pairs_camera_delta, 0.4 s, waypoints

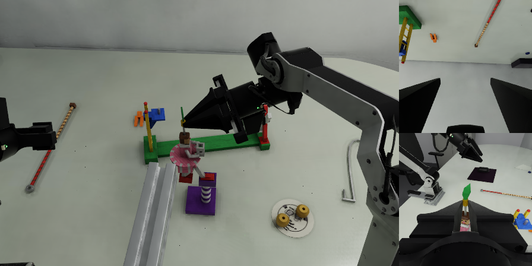R -20 -21 590, -93 35 11, -19 -72 67, 8. L -330 -5 608, -4 -22 97, -100 4 -3, 75. Camera 708, 0 -67 -75

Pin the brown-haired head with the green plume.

R: position x=-2 y=+1 z=+1 rotation rx=+0.0 ry=+0.4 rz=+0.0 grip=-8 | L: position x=+1 y=+0 z=+0 rotation rx=-0.2 ry=+0.4 rz=+0.6 grip=+1
